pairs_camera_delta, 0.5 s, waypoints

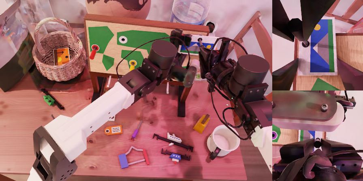R 185 -110 646, -31 -66 68, 1 -72 -69, 14. L 152 -136 700, 60 -52 60, -7 72 69, 67. Camera 849, 3 -52 -85

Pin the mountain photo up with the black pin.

R: position x=+2 y=-10 z=+10 rotation rx=+0.0 ry=+0.2 rz=+0.2 grip=-14 | L: position x=+0 y=+0 z=+0 grip=-40
